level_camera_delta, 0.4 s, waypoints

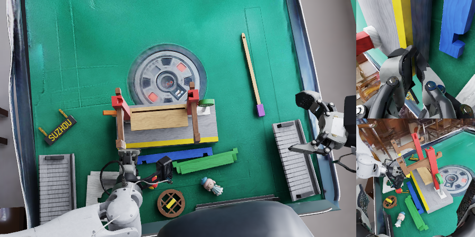R 239 816 140, -97 4 24, 24 26 94, 120. L -137 1111 99, -4 67 74, 3 74 -67, 0. Camera 1147, 0 98 17, 100 0 0

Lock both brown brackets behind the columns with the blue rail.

R500500500500500500499 L495499515500507500500
